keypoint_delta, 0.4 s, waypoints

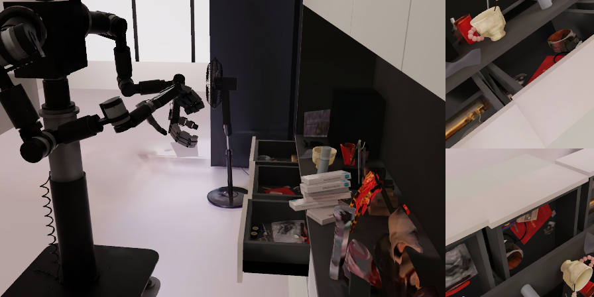R -188 517 1690, 41 91 2, -84 39 -38, 114, tips -111 -40 144, -161 -173 131, -136 -195 131, -110 -214 123. L -139 701 2190, 94 30 16, 15 4 -99, 114, tips -112 41 144, -161 174 130, -136 196 129, -109 215 121. Base. Camera 821, 0 34 94, 100 0 0

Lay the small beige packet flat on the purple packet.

R500500500500500500500500500t499500500i500500500m500500500r500501500 L500500500i500500500m500500500r500500500 B519496513
